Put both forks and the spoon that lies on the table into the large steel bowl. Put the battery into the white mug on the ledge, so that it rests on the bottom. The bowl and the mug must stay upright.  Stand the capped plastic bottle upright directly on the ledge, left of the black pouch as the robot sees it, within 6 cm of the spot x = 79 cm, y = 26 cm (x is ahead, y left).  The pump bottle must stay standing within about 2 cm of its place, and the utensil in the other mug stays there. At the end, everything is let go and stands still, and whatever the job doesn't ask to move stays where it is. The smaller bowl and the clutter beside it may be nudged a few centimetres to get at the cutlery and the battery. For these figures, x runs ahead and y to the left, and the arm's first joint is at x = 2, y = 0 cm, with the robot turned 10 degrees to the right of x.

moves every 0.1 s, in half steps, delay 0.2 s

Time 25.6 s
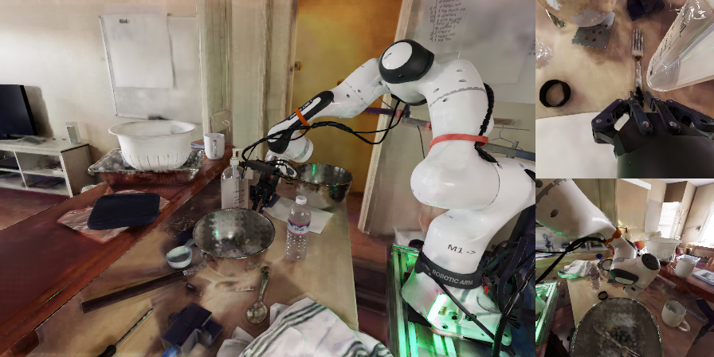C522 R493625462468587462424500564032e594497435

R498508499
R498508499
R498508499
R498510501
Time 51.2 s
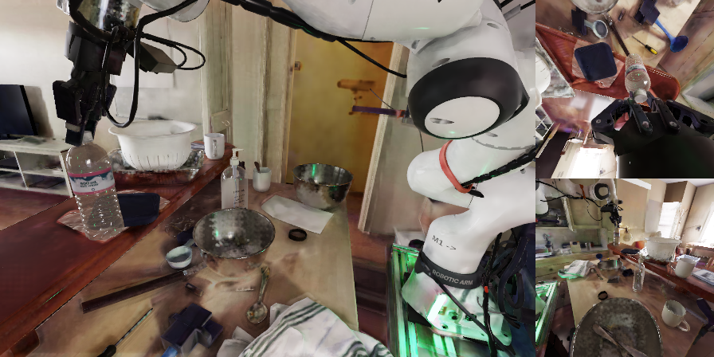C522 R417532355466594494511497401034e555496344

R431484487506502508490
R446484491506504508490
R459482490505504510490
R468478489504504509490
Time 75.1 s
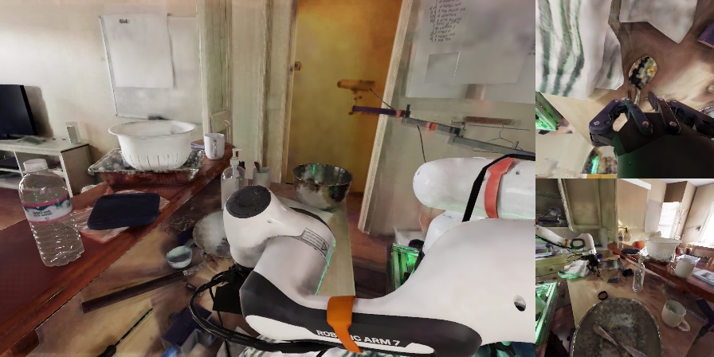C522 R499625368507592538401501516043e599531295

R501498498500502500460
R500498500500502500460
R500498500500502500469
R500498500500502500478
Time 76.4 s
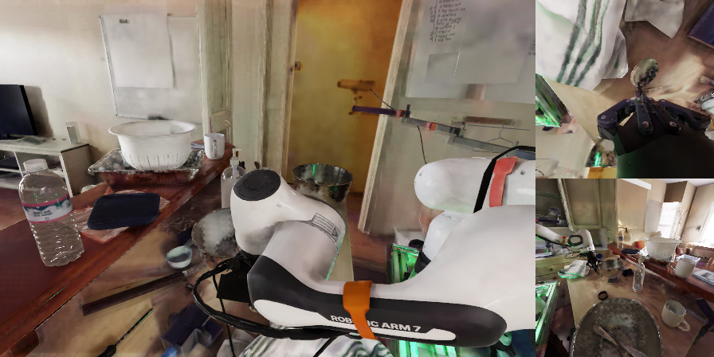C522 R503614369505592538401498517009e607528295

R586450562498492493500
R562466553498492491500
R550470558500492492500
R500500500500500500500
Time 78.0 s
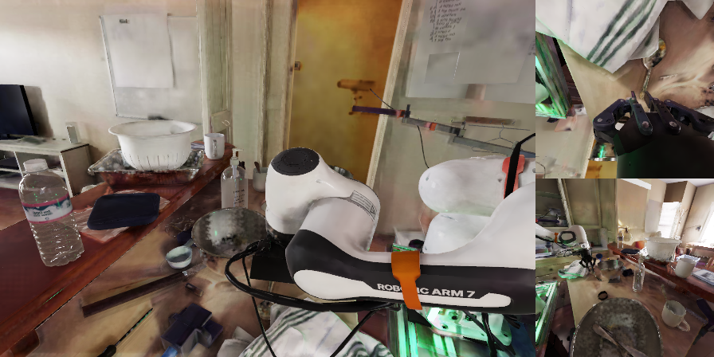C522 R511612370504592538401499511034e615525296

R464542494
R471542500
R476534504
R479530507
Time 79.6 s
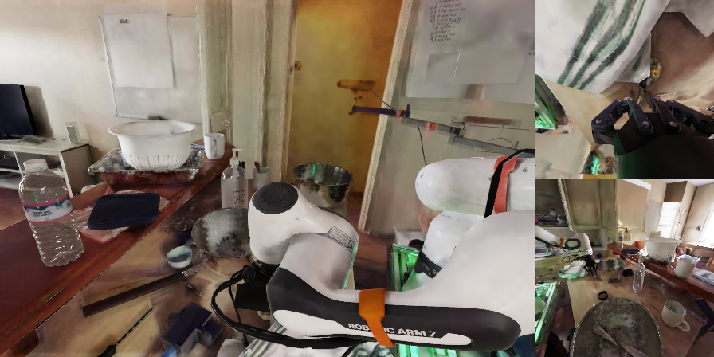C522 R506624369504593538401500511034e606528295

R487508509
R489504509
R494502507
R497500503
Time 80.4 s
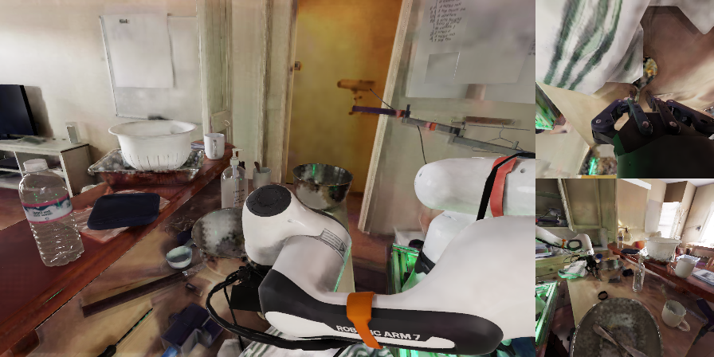C522 R504625370504592539401500510034e604529295

R505498497
R505498497
R505498497
R505498497
R505498497
R504498499
R504498501
R506498502
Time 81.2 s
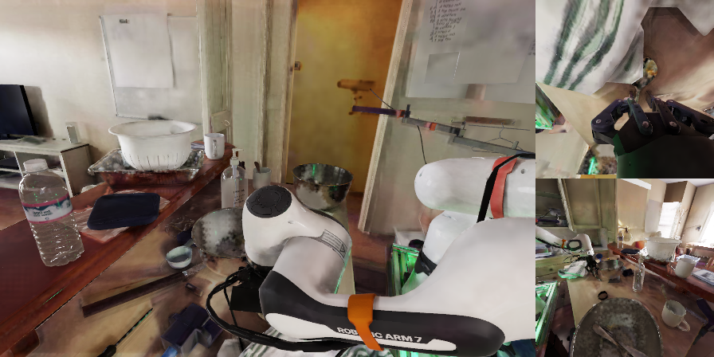C522 R504625370503592539400500510034e604530295

R506498502
R504498501
hold
hold
hold
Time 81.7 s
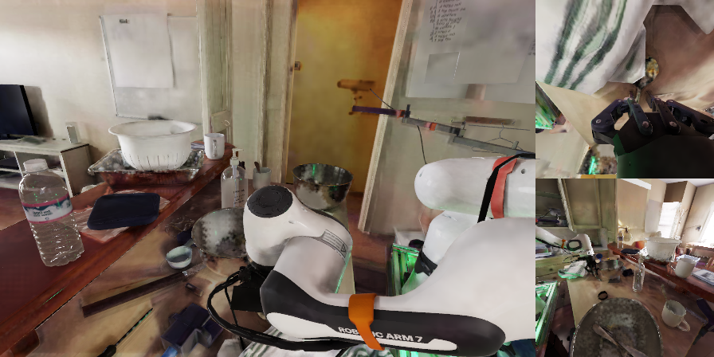C522 R504625370504592538401500510034e605530295

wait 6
R501500498498498499467
R501500498498498499467
R501498498498498499469
R500498500500500500479
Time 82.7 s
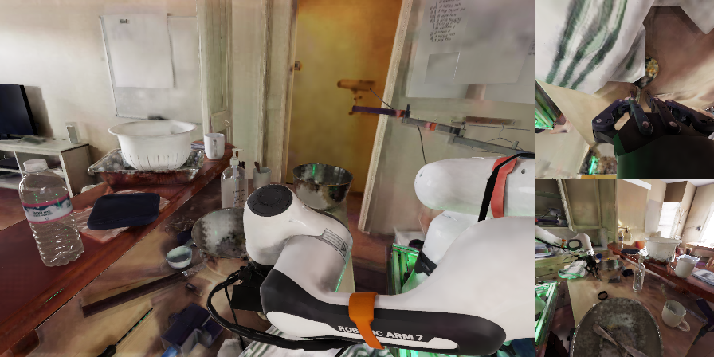C522 R504625370504592538401500510021e605530295

R500500500500500500488
R501500498500500500491
R501500498500500500491
R500500500500500500491
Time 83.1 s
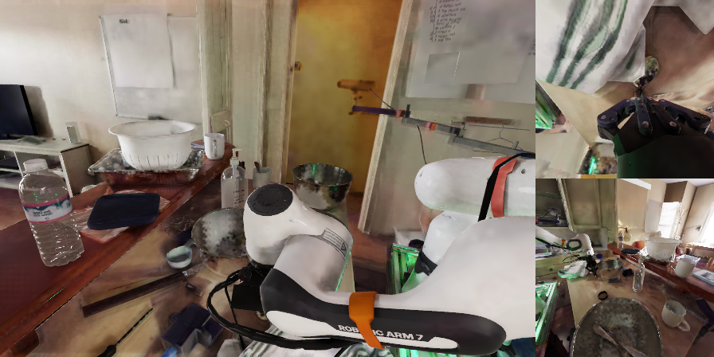C522 R505624370504592538401500510009e605529295

R503492503499506502491
R505484505499512502491
R503476505499522510491
R499472504501530517491
R496474501506536523491
R494476498509538527491
R494478500512538530491
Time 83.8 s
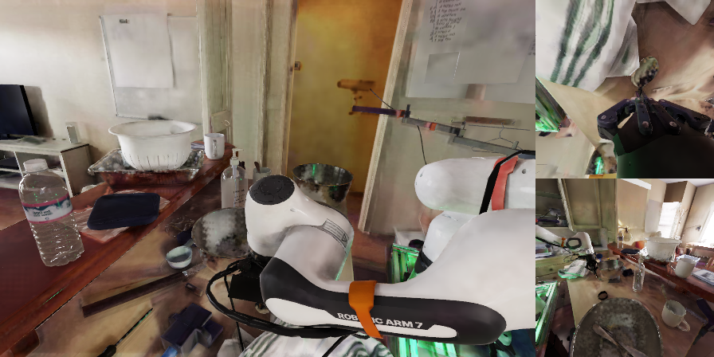C522 R504621371502593537402494521009e606529295

R490476505515538534491
R488468511518530532491
R487460515520520533491
R485446516518512526491
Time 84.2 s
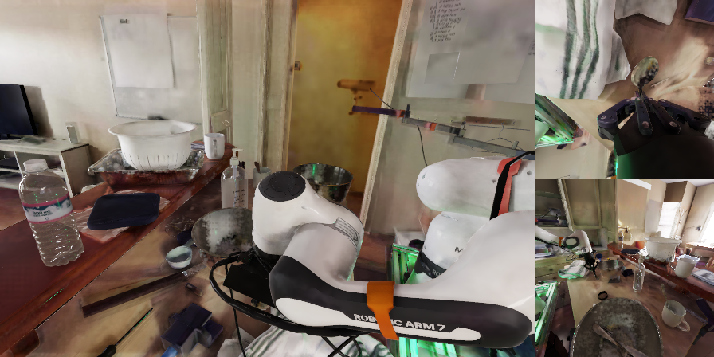C522 R505618369498592539409482537009e612531295

R487436515515508519491
R487426515511506513491e526496503
R490420514510506509491e515484504
R496440513509506505491
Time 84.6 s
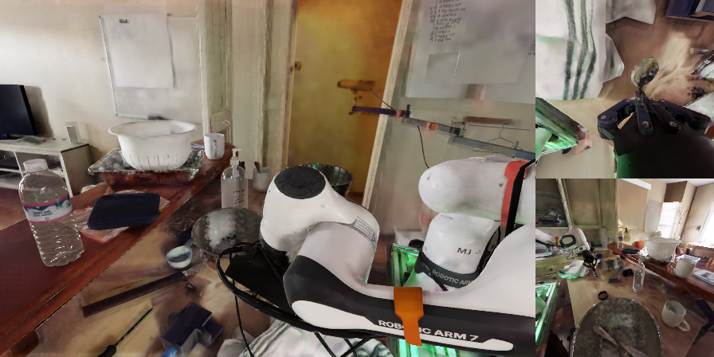C522 R503611369491590543412472539009e618533294

R500466508506506502491
R504486507504506499491
R505496505504506499491
R505496505505506497491
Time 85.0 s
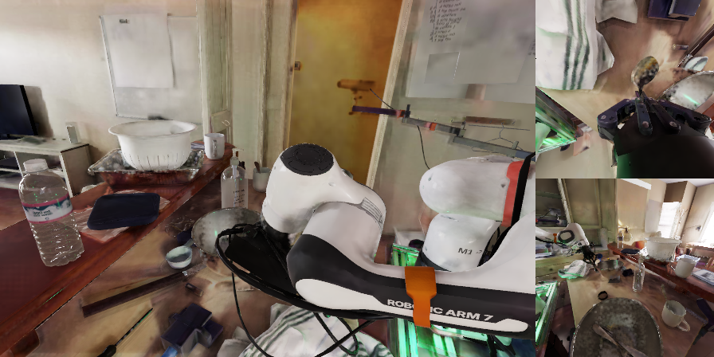C522 R502604370488589544413470539009e619532295

R503496505504506499491
R502496501504504499491
hold
R497500495
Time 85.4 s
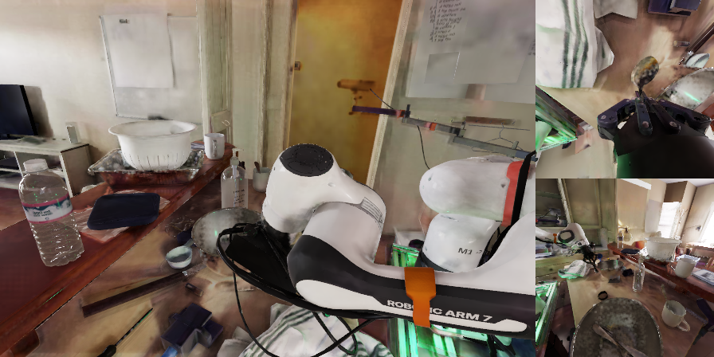C522 R503604372490588546414469540009e619532295

R495500495
R495500496
R496500499
R496500501
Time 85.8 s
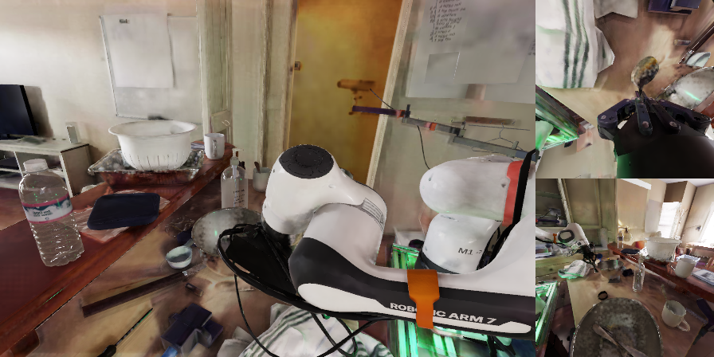C522 R503604371490588546414469540009e619531295

R497500503
R497500503
R497500503
R497500503
R497500503
R497500503
R497500503
R497500503
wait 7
R525480522
R551460541499496498491
R563450564499494496491
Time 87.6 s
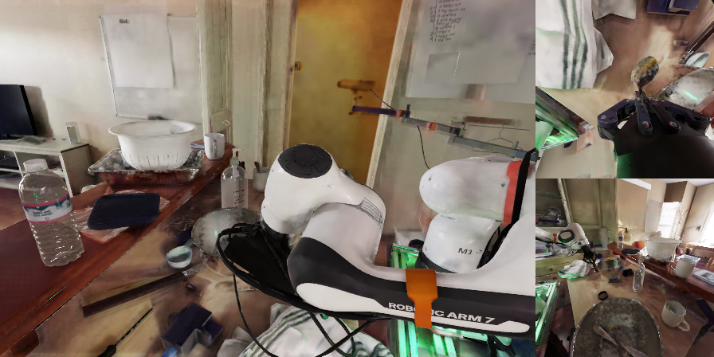C522 R503602372490588547414469540009e620531295

R571450572497490495491
R571456572496488493491
R558470552495490495491
R551474554495488495491
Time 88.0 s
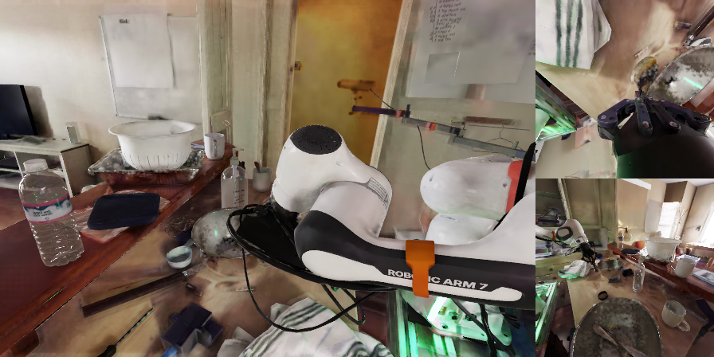C522 R510596382491588547412470538009e621529296

R548474559497486495491
R551470571497484495491
R542476558497488495491
R541476562495488495491
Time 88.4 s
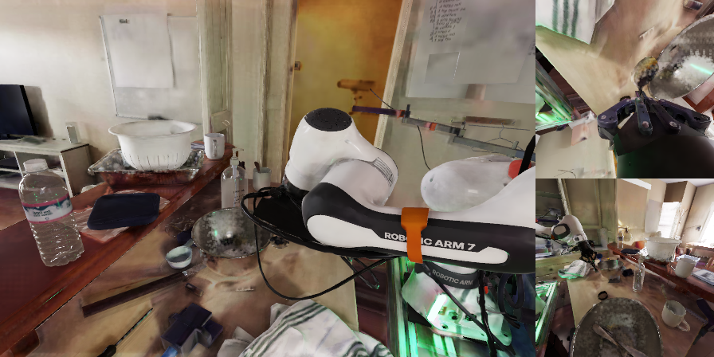C522 R516591392491588546410473534009e622526297

R537476567496486493491
R538472579496486493491
R531478567497488495491
R528482568495488495491
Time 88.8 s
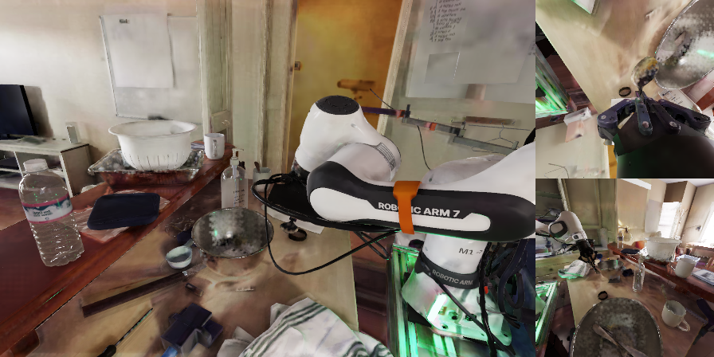C522 R521587402491589546407476529009e619522297

R527482572495486495491
R531480582496484493491
R525484565495486495491e457468513
R526486568495486495491e452466515
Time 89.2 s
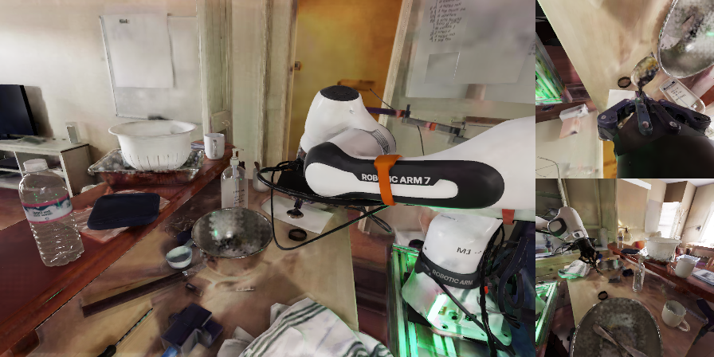C522 R524584413492589545405479524009e613518299

R528486570497486495491
R531484580498484493491
R527488564497486495491
R531488565495486495491
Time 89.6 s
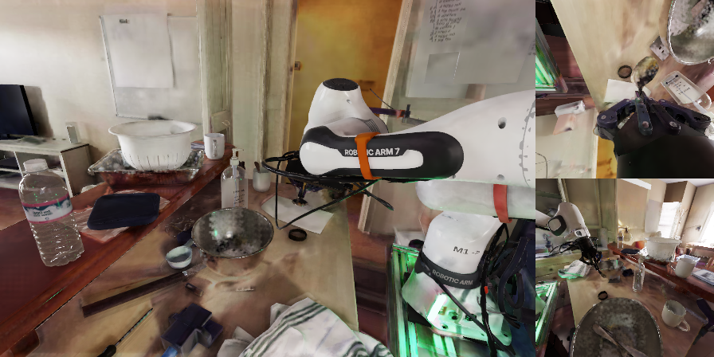C522 R529581426492590544403482519009e604512301

R533486566495484495491
R537484573496482493491
R529488558495486495491
R530488561495486495491
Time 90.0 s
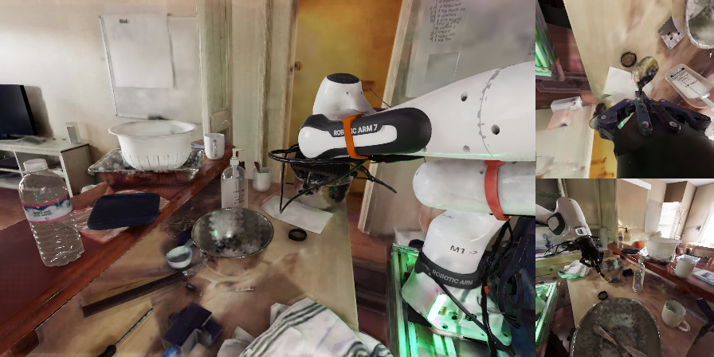C522 R533579436493590543402486514009e597507305

R532486563495484495491
R533480572497482495491
R525484557497484497491
R527486560495484496491
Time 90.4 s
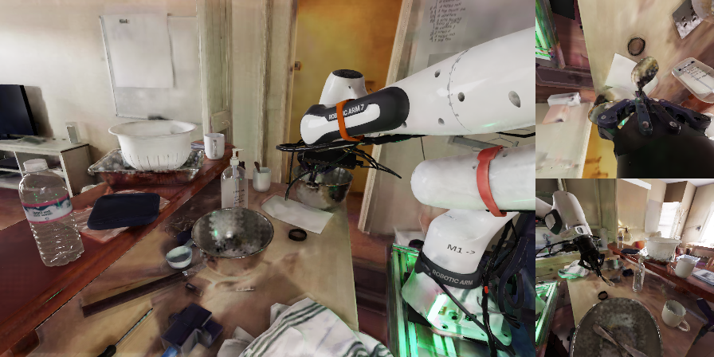C522 R540577447493590542401489508009e590499312

R527486564495484495491
R533484572495482495491e464450567
R525488559497486497491
R528492562497484497491
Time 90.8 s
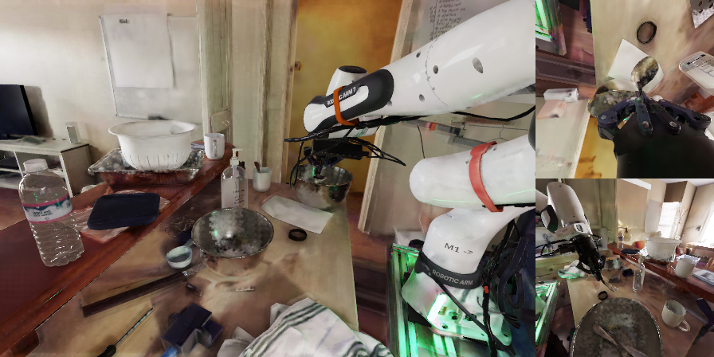C522 R546575458494591541400492502009e585493320

R529494566497484495491
R535494573497482495491
R525494559497486497491
R526502562497486497491
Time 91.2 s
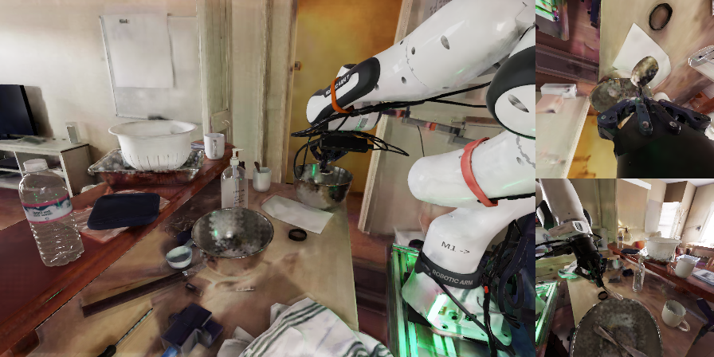C522 R553575468494591540400495497009e581487330

R527508566497484497491
R531514573497482497491
R523512559497486497491
R521528558496486499491
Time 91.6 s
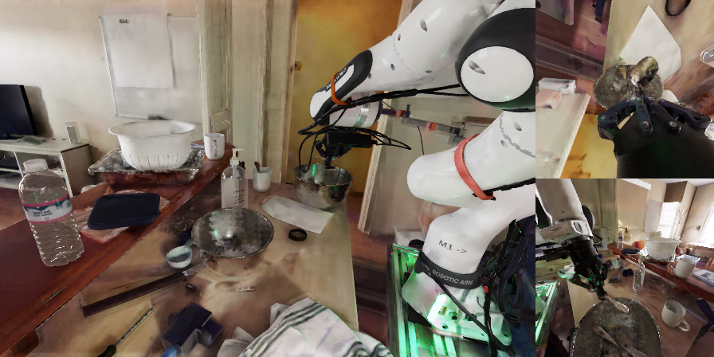C522 R558575477495592540400498492009e579481340

R517540557497484497491
R518554559497484497491
R510546546497486497491
R505558539496488499491
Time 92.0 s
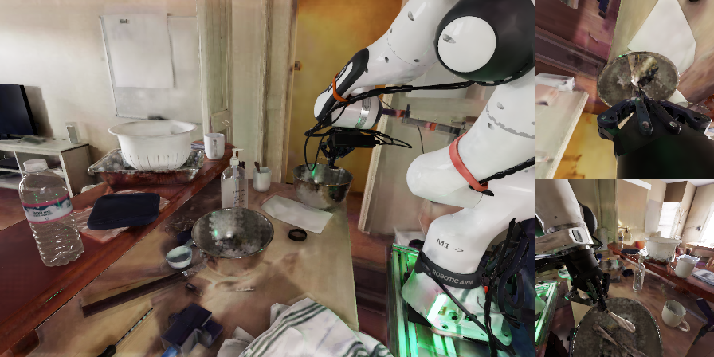C522 R564581487495592538401499487009e581475355

R500566535498490499491
R499576533499490498491
R497566524498492499491
R493562517498494501491e538488592
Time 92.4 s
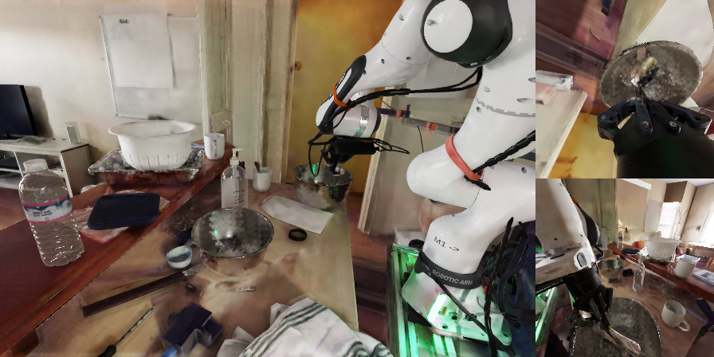C522 R567590492495592538401501484009e583472369

R488554511
R486550506
R487544501
R490538499
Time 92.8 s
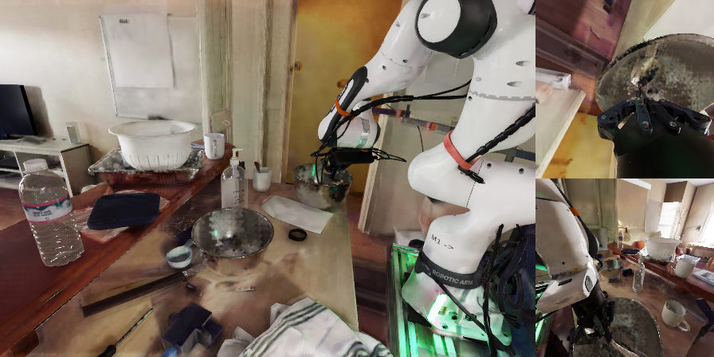C522 R568598495494593537402501482009e588470381

R493528496
R496524493
R496524493
R496526491
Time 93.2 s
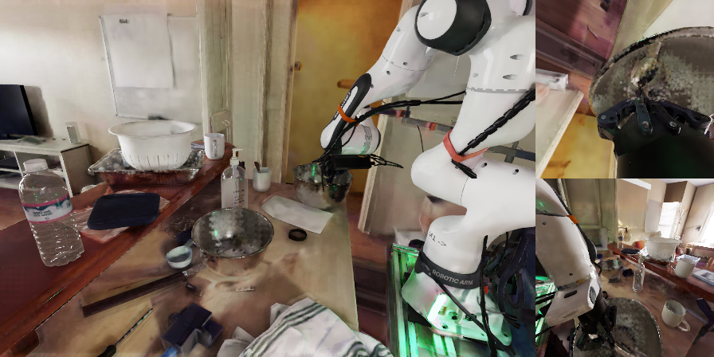C522 R567602496492592538402499482009e592470388

R499526489
R503526488
R503526488
R504524487
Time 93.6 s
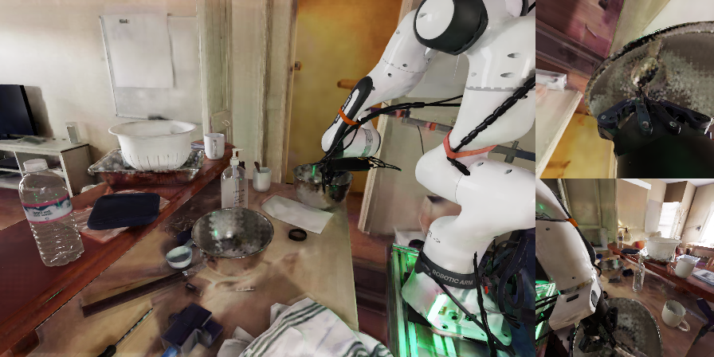C522 R566604497491592538402498482009e593471391

R504522485497500495491
R503520482495500495491
R503518482495500495491
R504520480495500495491
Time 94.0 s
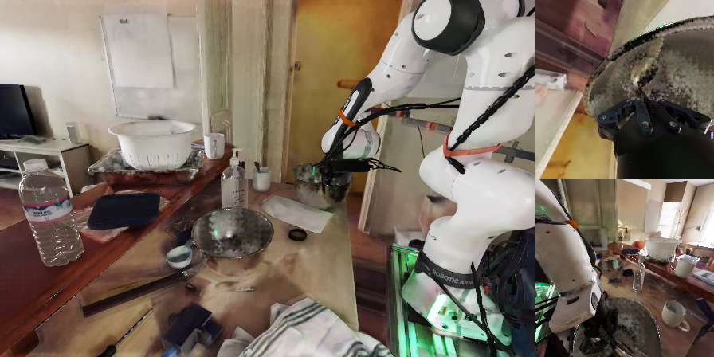C522 R566604498491592539402498482009e593471392

R504520480495500495491
R505520481495500495491
R509518484495500495491
R509514490497502495491
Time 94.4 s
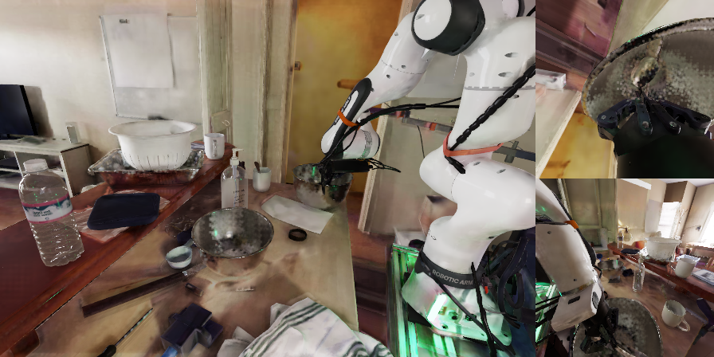C522 R565605497491592538402498481009e592471392

R510508495
R506504500
R504502501
hold
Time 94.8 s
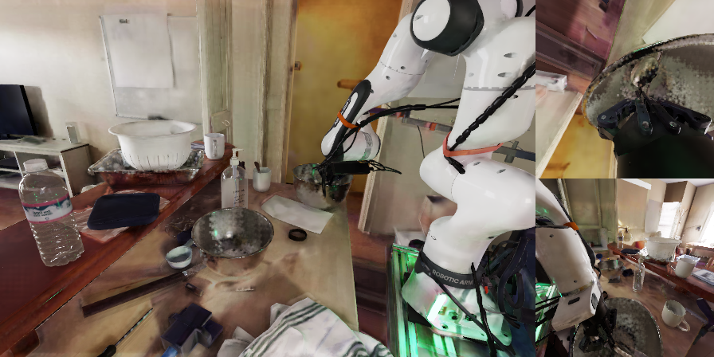C522 R567607495493593537402500482009e591471392

hold
R498498501
R496498501
R496498501
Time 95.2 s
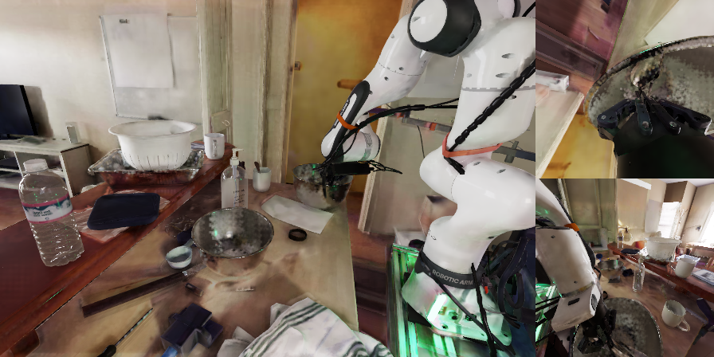C522 R567607495494593537402500482009e590471392

R496498501
R496498501
R496498501
R496498501
R498498501
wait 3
R500500500500500500524
R500498500500500500524
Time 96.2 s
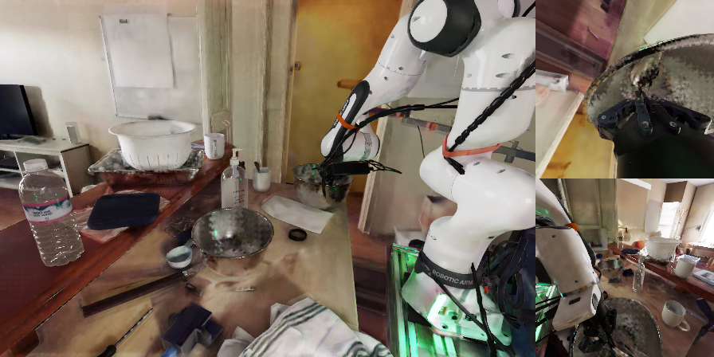C522 R567607495494593537402500482009e590471392

R500498500500500500523
R500498500500500500514
R502500501498500499505
hold
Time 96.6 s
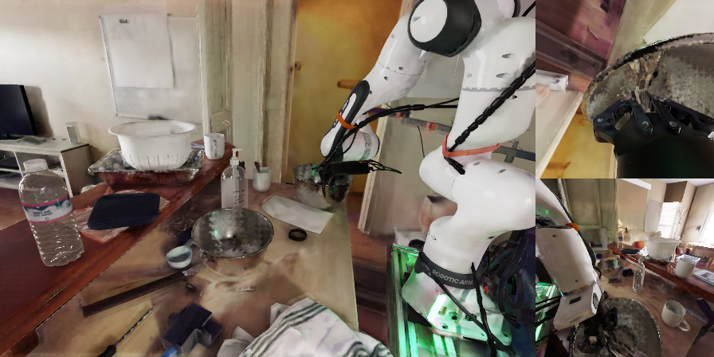C522 R566607495493593537402500482033e590471392

hold
hold
R495464488501494498500
R486428477501488496500
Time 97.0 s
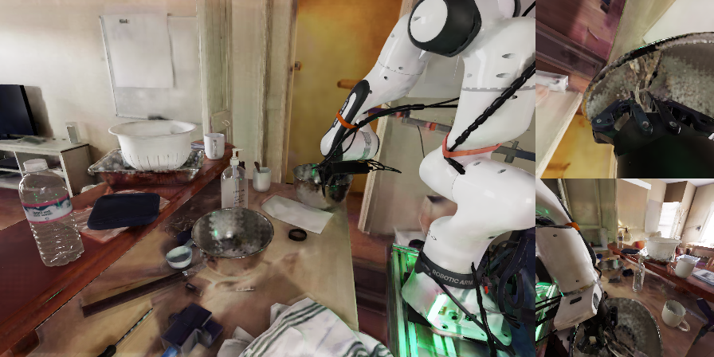C522 R566607495494593537402500482032e591471391

R468398451505472491500e476490352
R450374427508456486500e469498304
R453384432510458486500e467500316
R441374415513450483500e473510288
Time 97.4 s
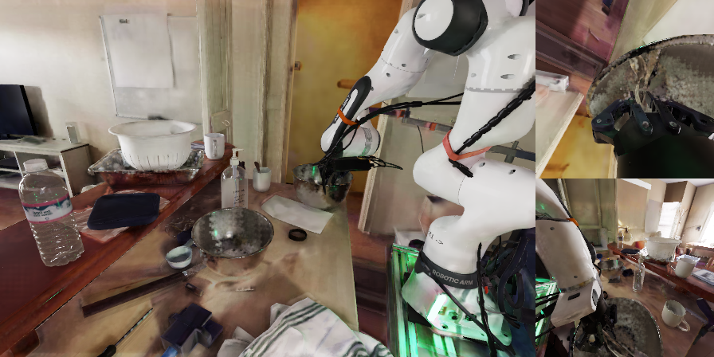C522 R566603494494594535402501479032e590470385

R436370396516442482500e486520271
R455398410515454485500e494522311
R470422410513458483500
R487454413512462480500
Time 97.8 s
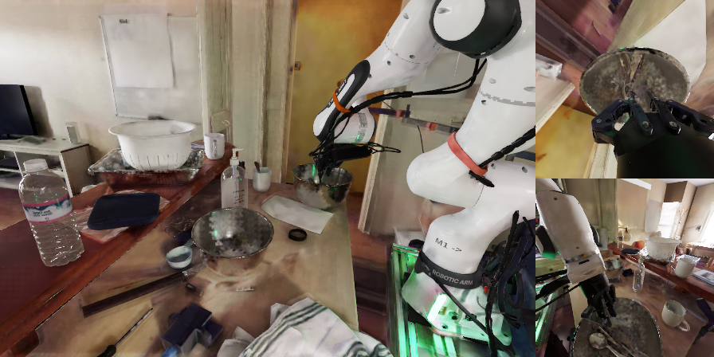C522 R553585483490592537411509455032e588471363

R502478428507468483500
R496488426507466483500
R491492423507462483500
R495498432504466485500
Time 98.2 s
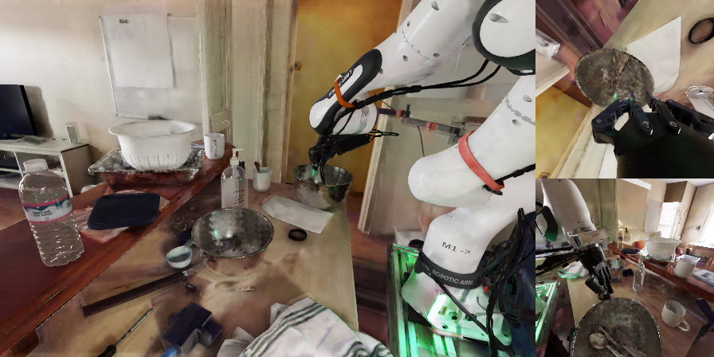C522 R548579474491591540420517443032e590474347

R490500426507464483500
R488502424507462481500
R495506436506468485500
R493508431507466483500
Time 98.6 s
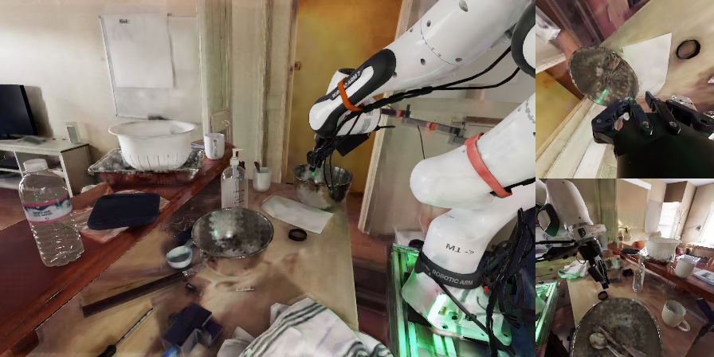C522 R543577463490591540433524430032e594478337

R489510428507460481500
R496512443507468483500
R493514438507464481500
R491516435508460479500
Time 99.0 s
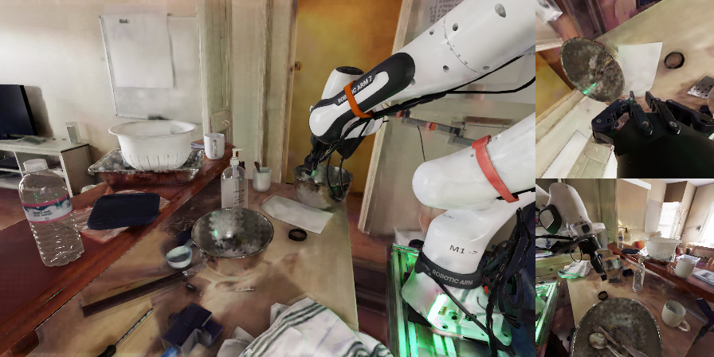C522 R536576452488590541449530419032e601481329

R498518449507468481500
R495520445510466480500
R492520440511460476500
R501520454510468480500
